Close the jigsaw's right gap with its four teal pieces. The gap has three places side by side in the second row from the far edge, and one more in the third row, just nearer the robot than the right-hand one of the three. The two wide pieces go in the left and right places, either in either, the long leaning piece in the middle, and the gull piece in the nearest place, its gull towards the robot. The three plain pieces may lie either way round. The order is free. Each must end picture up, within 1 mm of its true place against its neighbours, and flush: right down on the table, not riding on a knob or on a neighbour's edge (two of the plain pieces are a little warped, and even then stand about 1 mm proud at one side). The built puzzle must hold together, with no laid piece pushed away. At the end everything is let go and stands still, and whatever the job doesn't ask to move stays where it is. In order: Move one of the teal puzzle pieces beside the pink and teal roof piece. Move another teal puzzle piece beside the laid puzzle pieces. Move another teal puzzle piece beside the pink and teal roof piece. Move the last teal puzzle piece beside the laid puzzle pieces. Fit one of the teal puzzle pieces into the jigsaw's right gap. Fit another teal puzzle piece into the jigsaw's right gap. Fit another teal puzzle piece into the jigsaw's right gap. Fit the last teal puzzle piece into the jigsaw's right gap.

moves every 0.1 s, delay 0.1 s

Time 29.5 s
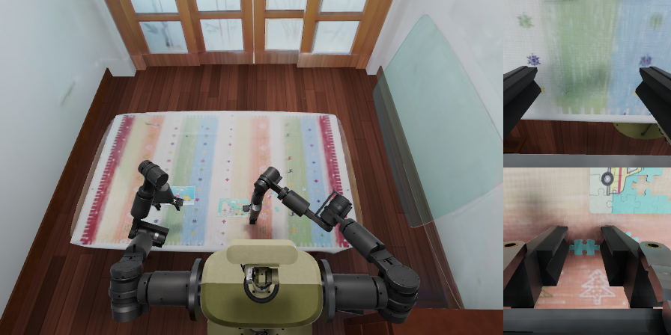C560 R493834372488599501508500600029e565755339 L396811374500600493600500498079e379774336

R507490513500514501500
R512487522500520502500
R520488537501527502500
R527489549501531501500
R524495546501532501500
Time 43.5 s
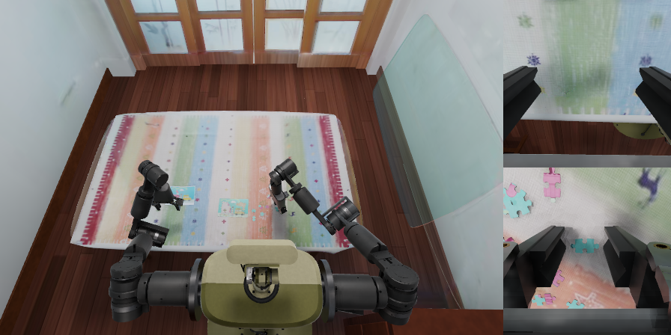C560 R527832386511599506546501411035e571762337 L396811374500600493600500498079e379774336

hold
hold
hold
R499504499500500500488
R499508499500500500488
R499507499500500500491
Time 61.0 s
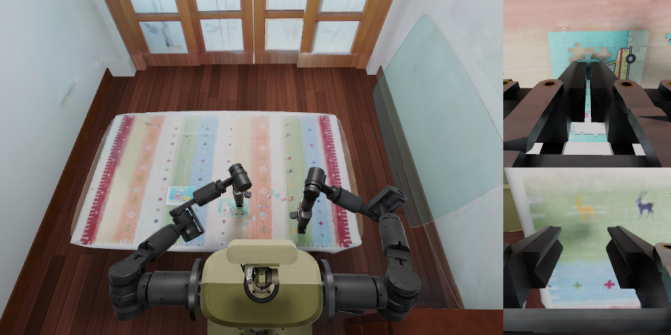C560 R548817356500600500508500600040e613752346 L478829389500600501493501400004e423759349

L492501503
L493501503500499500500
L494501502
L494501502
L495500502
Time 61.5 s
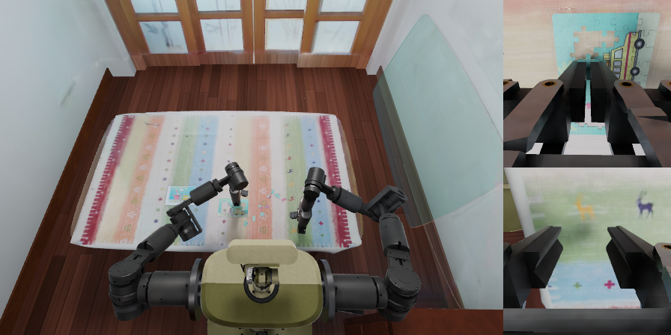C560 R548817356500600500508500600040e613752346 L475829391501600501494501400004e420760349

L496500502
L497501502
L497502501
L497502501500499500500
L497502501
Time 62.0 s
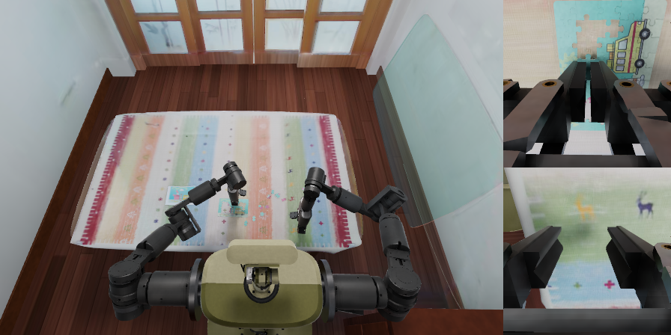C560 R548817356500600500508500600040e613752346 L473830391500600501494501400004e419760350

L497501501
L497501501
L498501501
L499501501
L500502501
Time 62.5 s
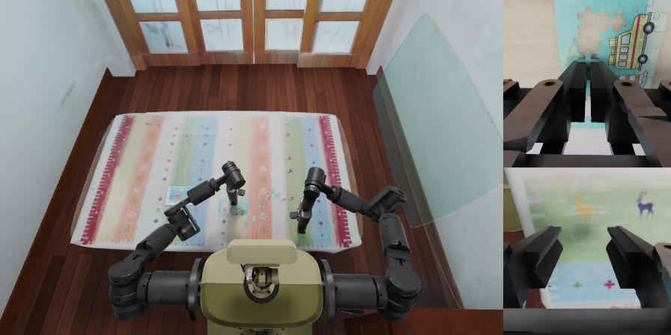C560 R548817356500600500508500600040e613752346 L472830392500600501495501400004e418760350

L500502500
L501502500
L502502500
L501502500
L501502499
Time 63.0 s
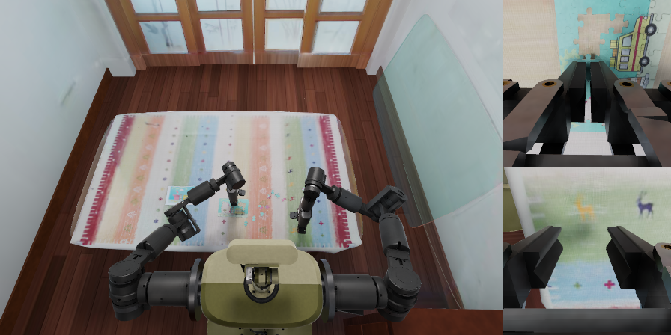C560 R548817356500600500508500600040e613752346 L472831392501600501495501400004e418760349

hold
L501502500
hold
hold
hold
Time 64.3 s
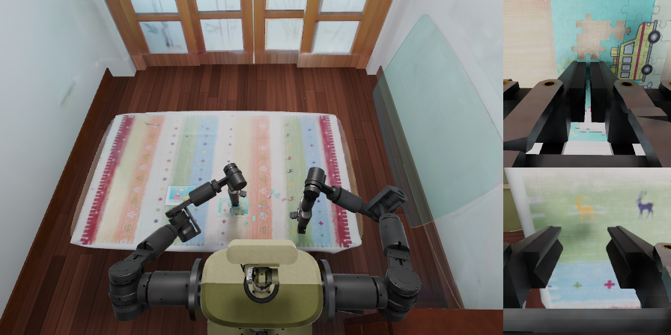C560 R548817356500600500508500600040e613752346 L474834391501600501495501400004e419761349

hold
hold
hold
L500501500
hold
hold
hold
hold
L500499500
L500498500
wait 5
L500501500
hold
hold
hold
hold
L499500501
L498500501
hold
hold
hold
hold
L500499500
L501499499
hold
hold
hold
hold
L500500500500499500521
L500500500500499500521
L500500499500500500514
hold
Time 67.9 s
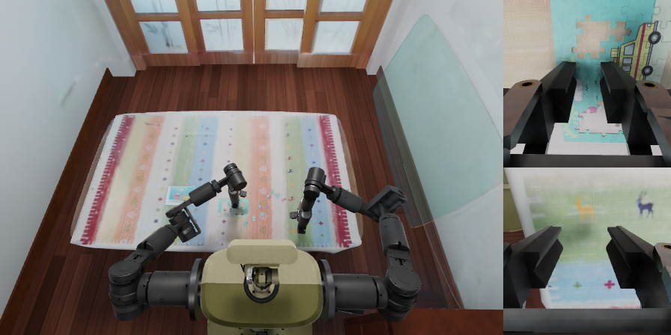C560 R548817356500600500508500600040e613752346 L474834391501600501495501400024e419761349

L500498501500500500523
L499496500500500500523
L495493499500499500516
L492490500
L490493501
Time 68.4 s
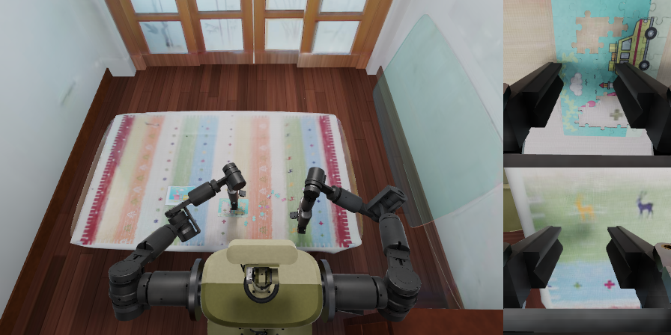C560 R548817356500600500508500600040e613752346 L472831391501600501496501400046e418761349

L489495501
L492497501
L495499500
L498500500
hold
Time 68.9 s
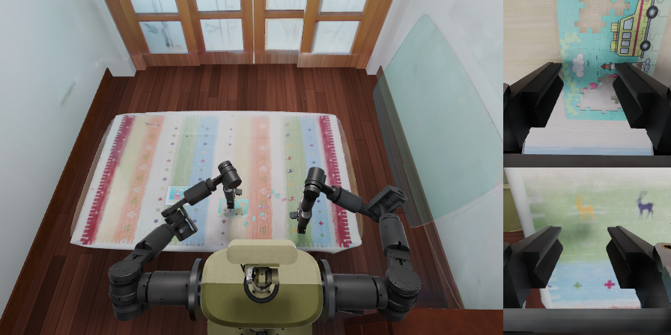C560 R548817356500600500508500600040e613752346 L468830392501600501496501400046e415761350

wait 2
L501497498
L502494498
L510492493500501498492
L517490488500501497492
L527492480500500497494
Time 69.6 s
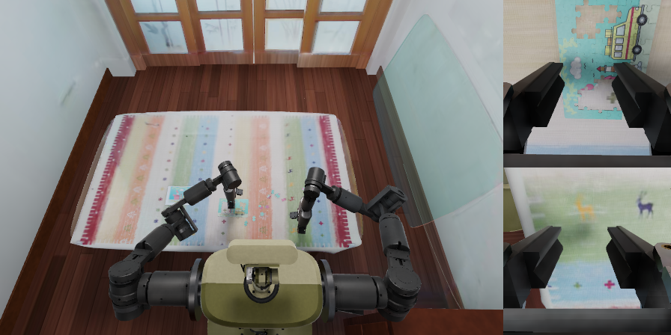C560 R548817356500600500508500600040e613752346 L472826389503600501495501400037e417762349

L536495473500500497500
L540499471499501496500
L540502471499501496500
L533506476500501497500
L527510482500501497500
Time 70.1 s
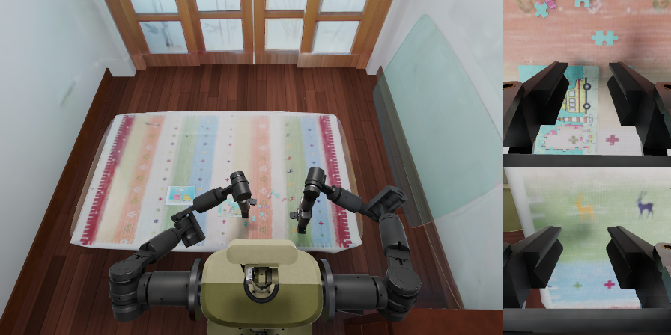C560 R548817356500600500508500600040e613752346 L491826374509600500495500400036e424765345

L518512490500500497500
L509512496500500497500
L504509499
L502506499
L501502500
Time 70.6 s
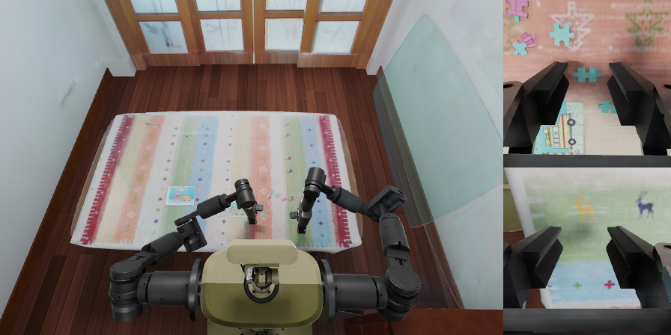C560 R548817356500600500508500600040e613752346 L497831371513599499495500400036e426769342

hold
hold
hold
L503504500500500500486
L504507501500500500486
L503506500500500500491
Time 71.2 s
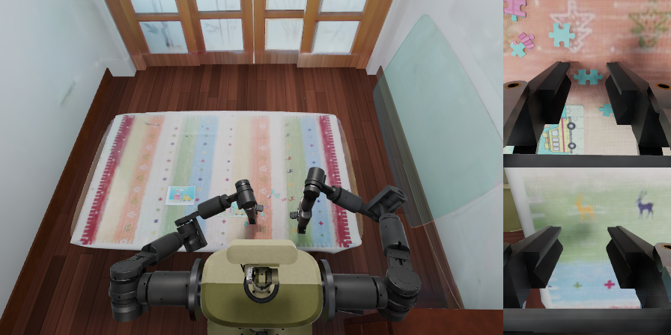C560 R548817356500600500508500600040e613752346 L497833371513599499495500400019e427769342

L502504500
hold
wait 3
L499502500
L497504500
L498502500
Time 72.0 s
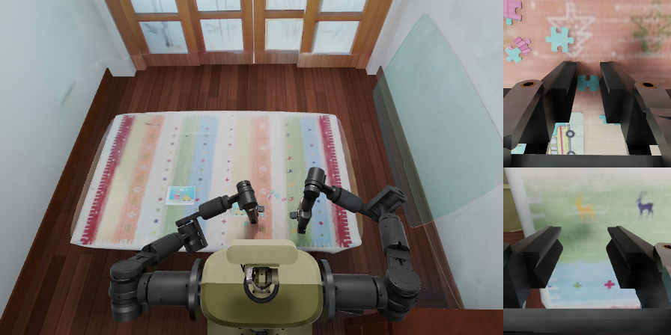C560 R548817356500600500508500600040e613752346 L498835371513599499495500400021e427769341

hold
hold
hold
L500501500
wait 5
L500501500500500500492
L500500500500500500492
L500500500500500500493
hold
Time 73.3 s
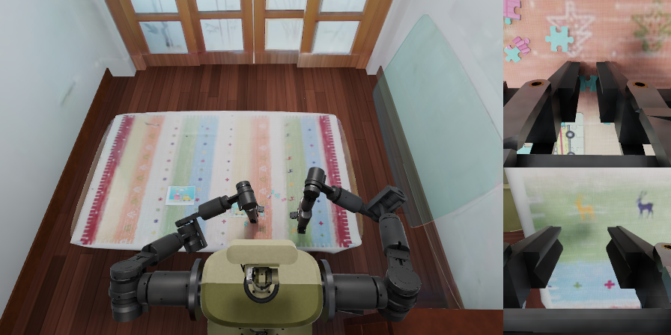C560 R548817356500600500508500600040e613752346 L498834371513599500494500400013e427770341

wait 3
L500500500
L500499500
hold
hold
L499497500
L500495500
L500493500
L500491500
L501492500
L501494501
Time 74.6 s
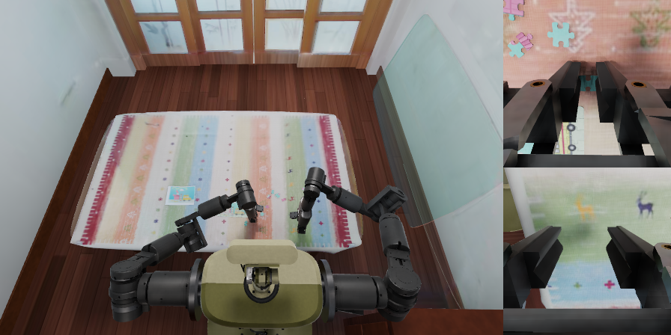C560 R548817356500600500508500600040e613752346 L497832371513599500494500400013e427769342

L500496500
hold
hold
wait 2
L499498502
L497497504
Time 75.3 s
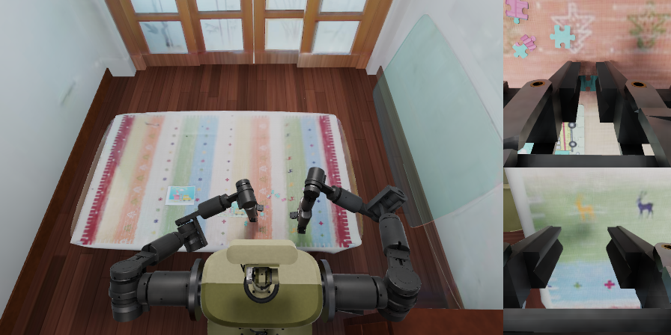C560 R548817356500600500508500600040e613752346 L497831372513599500495500400013e427768342

L493497507
L490497510
L487497514
L485498516
L482499519
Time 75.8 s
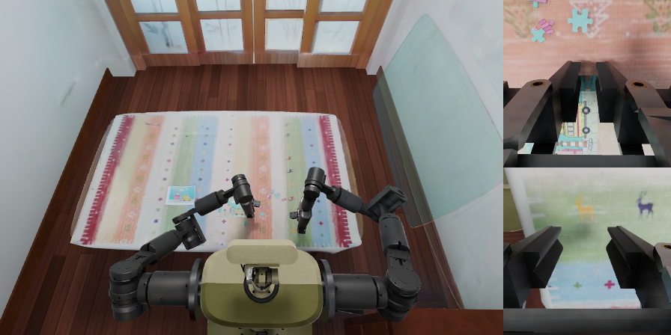C560 R548817356500600500508500600040e613752346 L492829378513599500494500400013e423766345

L480500521
L481500520
L483501518
L486502515500499500500
L488502513
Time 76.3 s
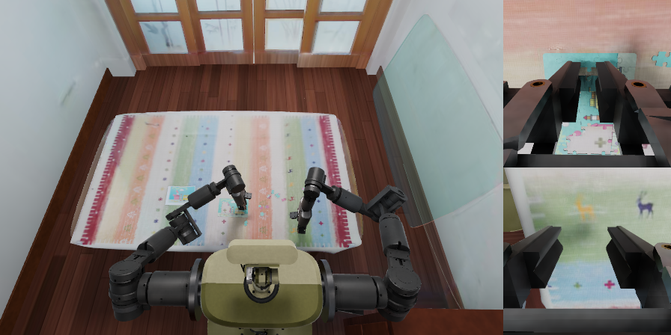C560 R548817356500600500508500600040e613752346 L482830388513599500495500400013e418764347

L492503510
L496505507
L500505504
L502504501
L502503500
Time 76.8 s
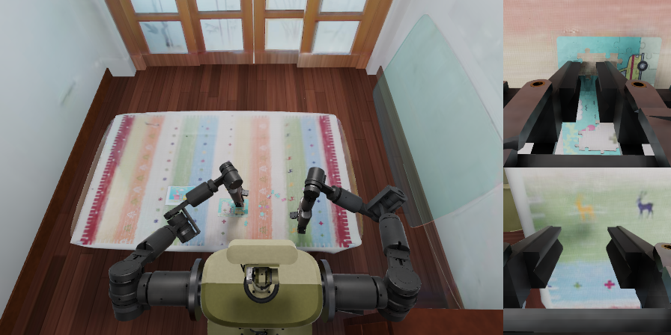C560 R548817356500600500508500600040e613752346 L480832391513599499495500400013e417763348

L501502499
L501501499
hold
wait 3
L500501501
L501503501
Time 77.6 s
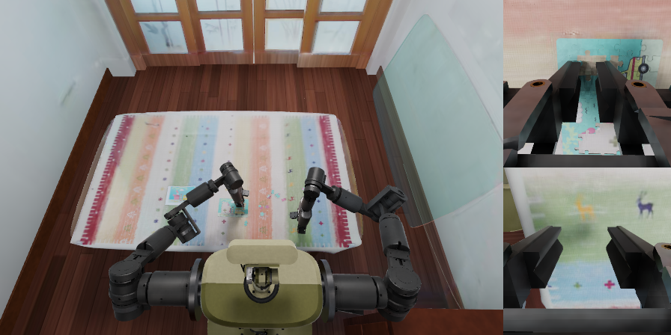C560 R548817356500600500508500600040e613752346 L481833391513599500496500400013e417763348

L502503501
L502503501
hold
hold
hold
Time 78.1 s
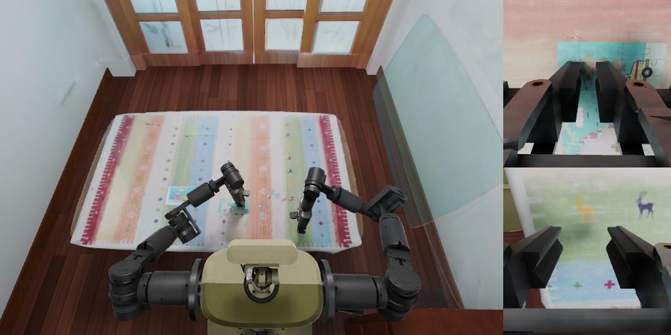C560 R548817356500600500508500600040e613752346 L481834391513599500495500400013e418763348

hold
L500500499
L499500499
hold
hold
hold
hold
L500499499
L501498500
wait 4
L499501499
L497502499
L498501500
hold
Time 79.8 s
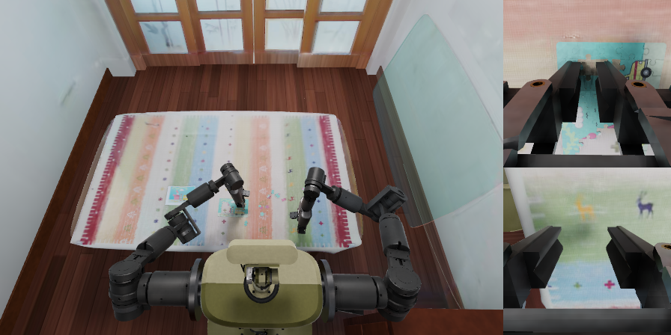C560 R548817356500600500508500600040e613752346 L481834391513599500495500400013e417764348

hold
hold
L501499500
L502499499
hold
hold
hold
hold
hold
L500499501
hold
hold
hold
hold
hold
L499501500
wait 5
L500501500
hold
hold
hold
hold
L500500500500500500520
L500500500500500500520
L500500500500500500514
hold
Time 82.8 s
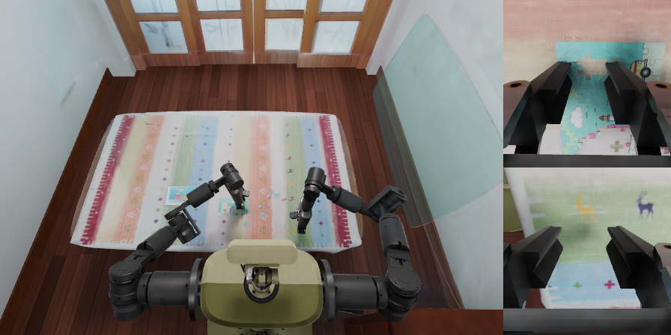C560 R548817356500600500508500600040e613752346 L481834391513599500495500400032e417764348

L500498500500500500514
L499496500500500500514
L493493501500500500510
L487490501
L483493501
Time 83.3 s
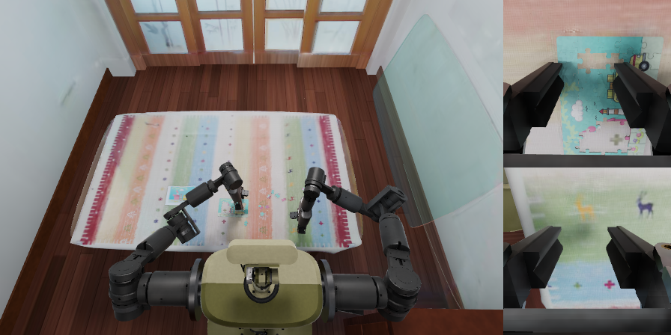C560 R548817356500600500508500600040e613752346 L478831391513599500495500400045e415764348

L481495501
L486497500
L493499500
L498500500
hold
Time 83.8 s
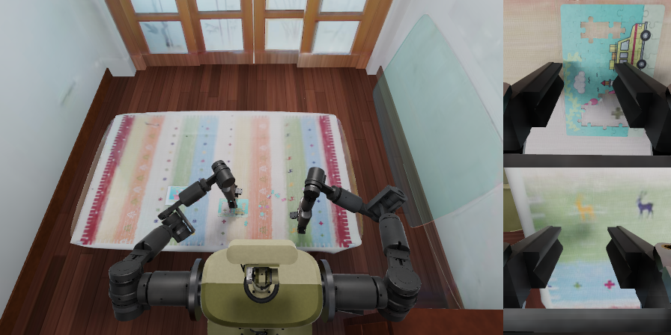C560 R548817356500600500508500600040e613752346 L473829392513599500495501400045e411764348

hold
hold
L507501499500500500517
L515502499500500500517
L525502500500500500512
L533502500
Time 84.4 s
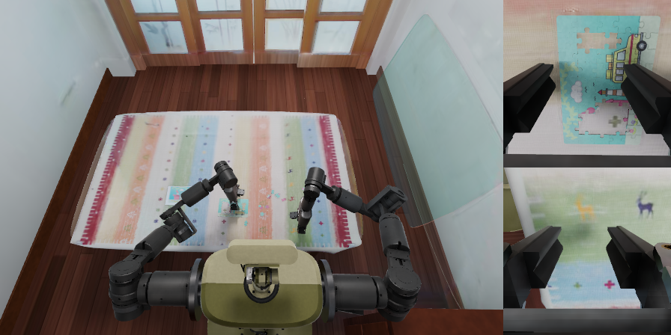C560 R548817356500600500508500600040e613752346 L478831391513599499495500400061e415763348

L530502499
L525501499
L513501500
L503500500
hold
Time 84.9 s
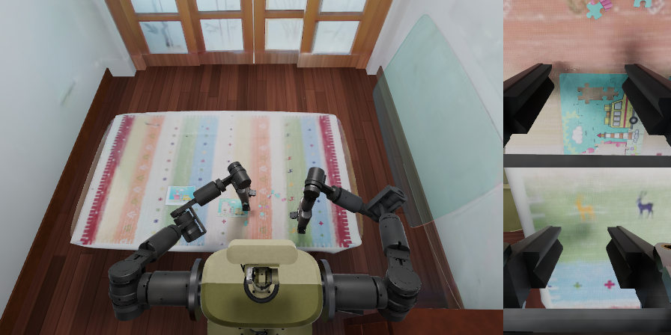C560 R548817356500600500508500600040e613752346 L489831390513599499495500400061e424760348

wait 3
L501497500
L502493499
L508489494500501499472
L514488489500501499472
L526491481500501498481
L535494474500502498500e515500496
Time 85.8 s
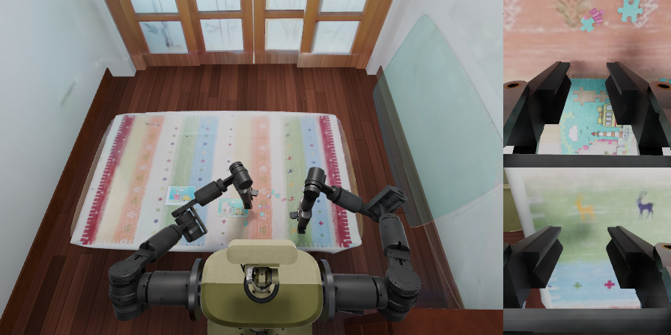C560 R548817356500600500508500600040e613752346 L495826386515599500495501400028e427760348

L531502477500502498500e513501495
L526508482500502498500
L516511489
L508512495500501499500
L504509498
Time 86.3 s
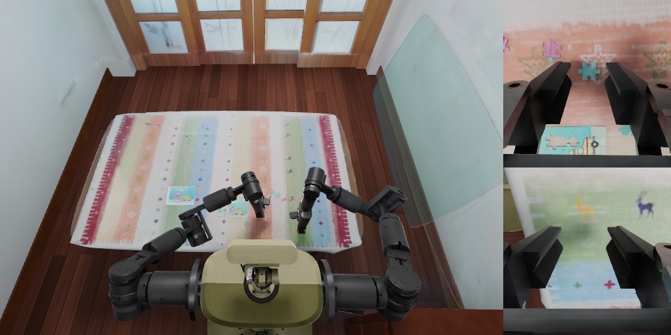C560 R548817356500600500508500600040e613752346 L507830377518598499492500400031e432761345

L503505499
L502502500
hold
hold
hold
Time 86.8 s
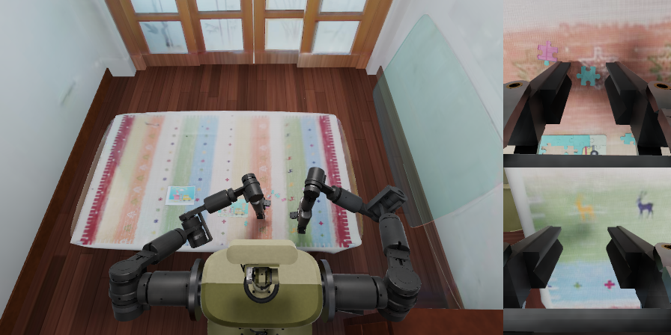C560 R548817356500600500508500600040e613752346 L507831377518598499492500400031e433762344

L501504500500501500486
L503507499500501500486
L502506499500500500491
L502504500
hold
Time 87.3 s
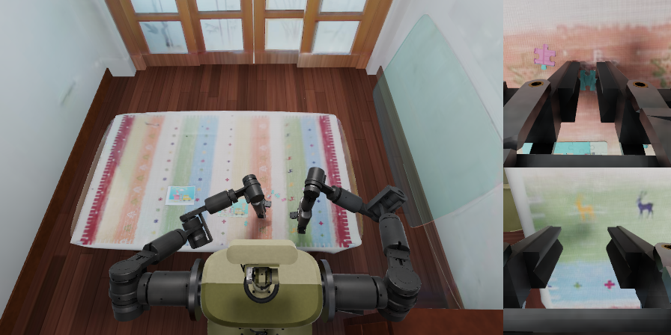C560 R548817356500600500508500600040e613752346 L508833377518598499491500400015e433762344

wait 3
L499502500
L498504500
L498503501
hold
hold
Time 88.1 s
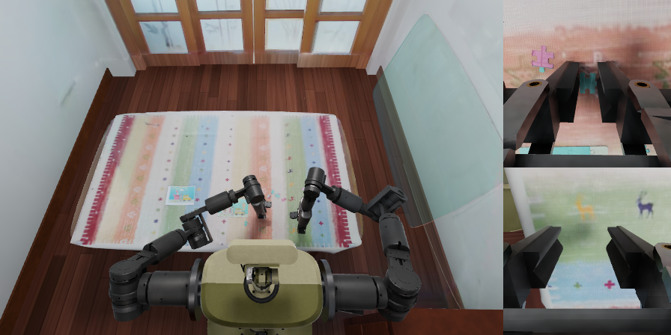C560 R548817356500600500508500600040e613752346 L508834377518598499491500400017e433763344

hold
hold
L500501500
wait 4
L500500500500500500492
L500500500500500500492
L500500501500500500494
hold
hold
hold
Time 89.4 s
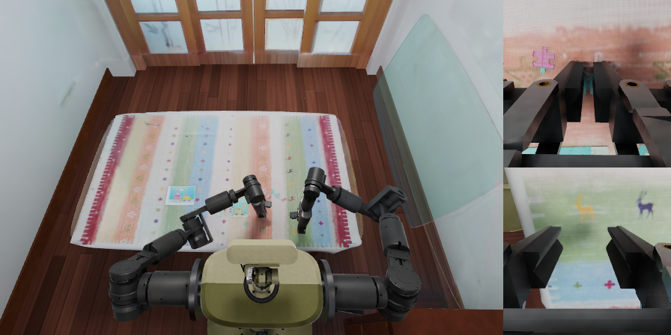C560 R548817356500600500508500600041e613752346 L508834377518598499491500400008e433762344

hold
L500500500
hold
L499500500
L499497500
L500495500
L500493500
L500491500
L500493500
L499495500
L500497500
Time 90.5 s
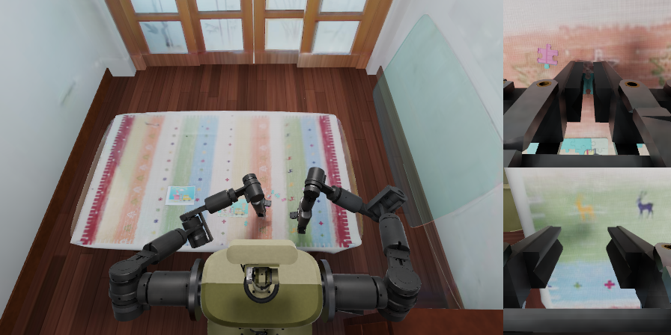C560 R548817356500600500508500600041e613752346 L508832377517598499491500400008e433761344

hold
hold
hold
L498498501500496500500
L497497502500492500500
L493497504500489500500
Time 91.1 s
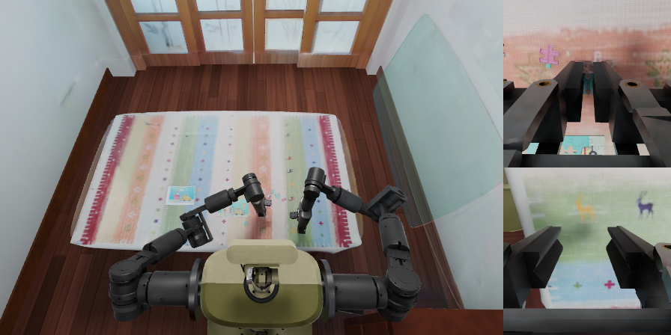C560 R548817356500600500508500600041e613752346 L508830377518598500497500400008e432762344

L489498506500485500500
L486499507500481500500
L484499509500478500500
L482499511500475500500
L480499511500473500500
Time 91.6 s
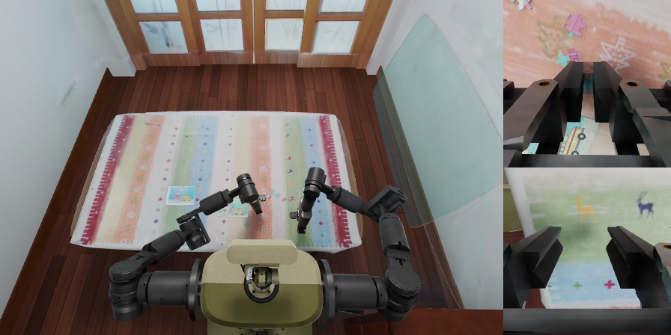C560 R548817356500600500508500600041e613752346 L501829382517598505531500405008e429766343

L479500511500472500500
L479501512501473500500
L479501512501473501500e491503501
L479501512500472501500e491500503
L481501512500473500500
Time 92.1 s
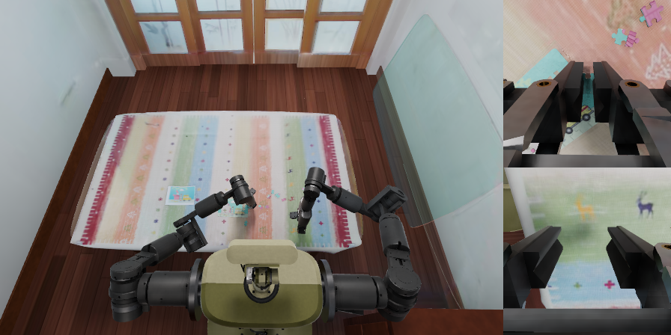C560 R548817356500600500508500600041e613752346 L489829389511598514580500440008e425770341

L483501510500473500500
L485502508500475500500
L488502508500477500500
L493504505500480500500e499496503
L497505502500484500500e498495504
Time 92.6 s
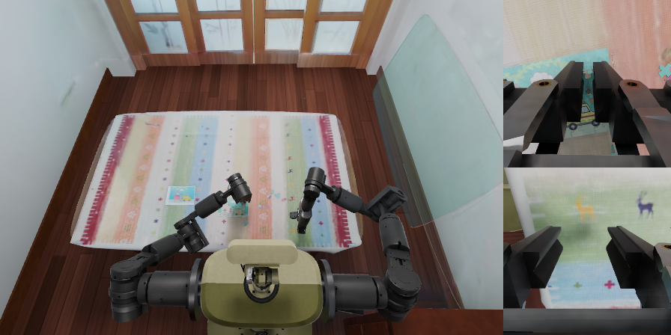C560 R548817356500600500508500600041e613752346 L482830393504598517599499483008e426771340

L499505501500489500500
L502505500500491500500
L502502500500495500500
L502501500e496496505
Le495496505
